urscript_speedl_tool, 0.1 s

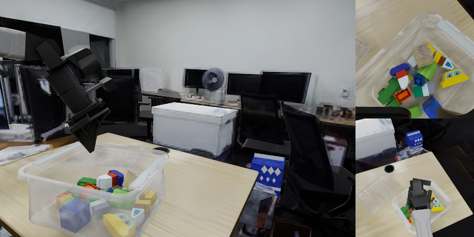R -234 206 537, 45 86 22, 44 0 -90, 73. Camera 401, 1 23 97, 100 -3 0

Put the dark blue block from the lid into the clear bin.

speedl(in_tool([0.000, 0.000, 0.000, 0.00, 0.00, 0.00]), a=5)
rq_move(3)
